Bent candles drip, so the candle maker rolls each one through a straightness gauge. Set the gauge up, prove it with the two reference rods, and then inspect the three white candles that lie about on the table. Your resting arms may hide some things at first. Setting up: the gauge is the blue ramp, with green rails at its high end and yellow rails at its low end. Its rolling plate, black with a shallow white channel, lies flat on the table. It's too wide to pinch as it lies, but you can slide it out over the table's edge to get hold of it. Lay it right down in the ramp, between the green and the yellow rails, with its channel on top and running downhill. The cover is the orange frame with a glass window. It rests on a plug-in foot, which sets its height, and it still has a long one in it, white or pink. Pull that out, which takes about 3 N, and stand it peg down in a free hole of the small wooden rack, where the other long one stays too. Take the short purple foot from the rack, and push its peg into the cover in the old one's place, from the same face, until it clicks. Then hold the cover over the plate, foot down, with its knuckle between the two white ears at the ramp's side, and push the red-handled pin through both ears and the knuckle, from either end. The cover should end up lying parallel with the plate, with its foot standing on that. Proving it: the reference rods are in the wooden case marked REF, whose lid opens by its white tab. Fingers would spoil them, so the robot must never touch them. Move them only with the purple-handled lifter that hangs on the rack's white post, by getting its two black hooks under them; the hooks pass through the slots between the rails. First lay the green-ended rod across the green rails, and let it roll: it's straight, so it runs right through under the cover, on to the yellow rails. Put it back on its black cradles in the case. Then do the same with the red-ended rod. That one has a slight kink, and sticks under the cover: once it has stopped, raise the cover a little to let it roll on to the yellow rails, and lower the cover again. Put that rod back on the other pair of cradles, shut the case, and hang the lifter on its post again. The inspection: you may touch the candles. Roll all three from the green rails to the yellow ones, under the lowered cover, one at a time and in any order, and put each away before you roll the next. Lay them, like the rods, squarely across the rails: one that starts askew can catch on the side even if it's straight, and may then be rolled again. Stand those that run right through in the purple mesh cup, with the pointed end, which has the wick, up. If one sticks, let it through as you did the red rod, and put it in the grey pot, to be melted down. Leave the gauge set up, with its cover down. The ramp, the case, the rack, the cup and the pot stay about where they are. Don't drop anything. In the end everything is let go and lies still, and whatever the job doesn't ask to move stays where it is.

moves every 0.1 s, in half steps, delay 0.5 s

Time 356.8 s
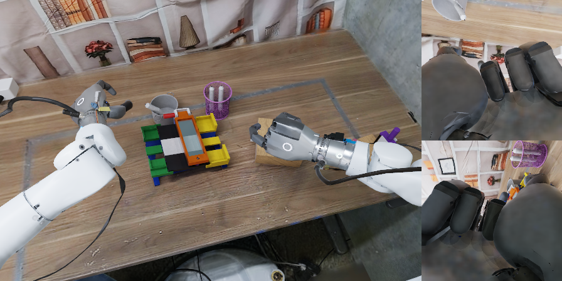C556 R534667370483549585592539496034e643628268 L440662389530575558417491555038e405623262

L495496495
hold
L504500501
hold
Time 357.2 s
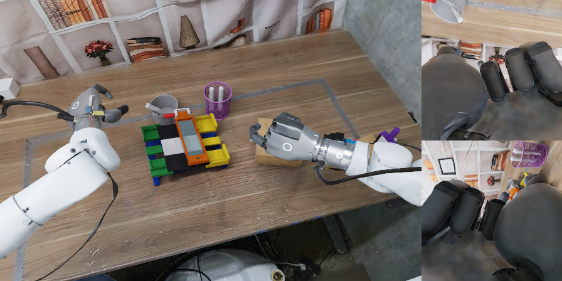C556 R534667370483549585592539496034e643628268 L438662386531576558417492555038e403620259

hold
hold
hold
hold
